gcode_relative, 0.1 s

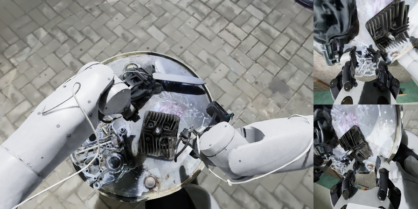R 317 -123 124, 25 11 -96, -83 -49 -27, 53. L 464 21 125, 0 -12 -99, -89 -46 5, 50. Camera 277 -7 765, 28 -9 -96, -32 -95 -1

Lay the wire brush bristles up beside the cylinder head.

T1 G91 G1 X5.1 Y-6.4 Z2.1 A-0.4 B-1.4 C3.9 S54.9
T2 G91 G1 X-0.2 Y2.8 Z2.0 A-1.2 B0.2 C3.0 S52.2
